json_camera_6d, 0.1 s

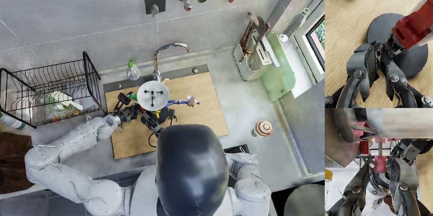R -91 36 1149, -66 -71 25, 1 32 95, 29. L -122 4 1236, 70 -38 60, 71 48 -52, 0. Camera 1243, -1 -32 -95
{"right": {"position": [-0.091, 0.036, 1.149], "rotation": [0.748, -0.630, 0.207, 0.011, 0.324, 0.946], "gripper": 0.029}, "left": {"position": [-0.122, 0.004, 1.236], "rotation": [0.088, -0.790, -0.606, 0.707, 0.478, -0.521], "gripper": 0.000}}

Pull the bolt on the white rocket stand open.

{"right": {"position": [-0.091, 0.036, 1.149], "rotation": [0.748, -0.630, 0.207, 0.011, 0.324, 0.946], "gripper": 0.030}, "left": {"position": [-0.121, 0.005, 1.236], "rotation": [0.089, -0.790, -0.607, 0.706, 0.480, -0.522], "gripper": 0.000}}
